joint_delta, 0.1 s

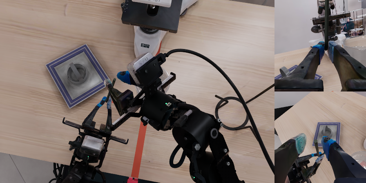R joints 12 15 -30 115 41 6 -56, 278 69 282, 43 79 -44, 76 -58 -29, 25. L joints 11 -5 19 52 -4 15 -69, 261 95 150, 94 -18 30, -13 -98 -18, 5. Camera 130 -3 815, 24 4 -97, 17 -99 0

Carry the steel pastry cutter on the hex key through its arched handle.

R493511508516507499493499 L500500500500500500500495
